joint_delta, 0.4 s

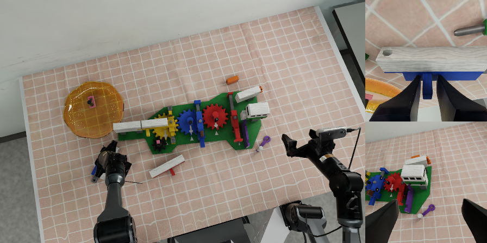R joints -17 49 -45 20 46 -18, 254 -317 259, 73 3 -68, -8 -99 -13, 89. L joints -2 110 -64 35 37 99, 403 354 42, 30 38 -88, -77 63 1, 22. Camera 167 97 1180, 25 -7 -97, -27 -96 0

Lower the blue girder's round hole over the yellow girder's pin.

R500500500500500500501 L499497494494506506478
